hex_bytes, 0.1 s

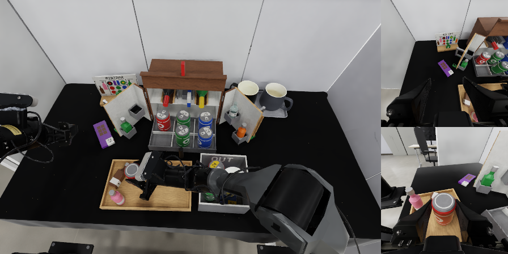R -172 566 226, -90 37 23, 24 0 97, 50. L -341 413 283, 3 73 69, 100 0 -5, 71. Camera 638, 0 82 57, 100 0 0

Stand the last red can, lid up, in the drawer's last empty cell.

81C7FD7FA800800800902800800800800800800444
